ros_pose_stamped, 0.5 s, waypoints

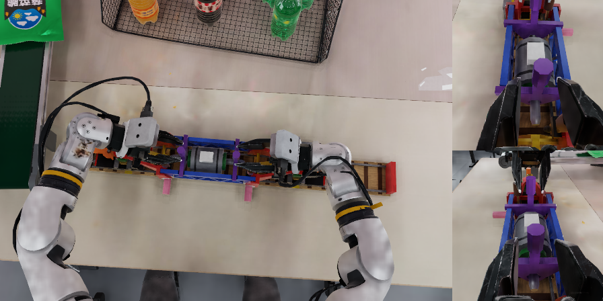R 330 -52 108, 5 96 -27, 100 -5 0, 30. L 336 74 103, -5 -87 -49, -100 5 1, 29. Camera 139 -29 850, 26 1 -97, 3 -100 0
right_pose: {position: {x: 0.3304, y: -0.0524, z: 0.1079}, orientation: {x: -0.578, y: -0.548, z: -0.439, w: 0.415}}
right_gripper: {position: 0.0298}
left_pose: {position: {x: 0.3362, y: 0.0736, z: 0.1028}, orientation: {x: 0.595, y: -0.625, z: 0.346, w: 0.368}}
left_gripper: {position: 0.0293}

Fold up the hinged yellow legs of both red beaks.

right_pose: {position: {x: 0.3299, y: -0.0729, z: 0.1178}, orientation: {x: -0.575, y: -0.547, z: -0.442, w: 0.417}}
right_gripper: {position: 0.0303}
left_pose: {position: {x: 0.3382, y: 0.0925, z: 0.1178}, orientation: {x: 0.595, y: -0.624, z: 0.348, w: 0.368}}
left_gripper: {position: 0.0296}
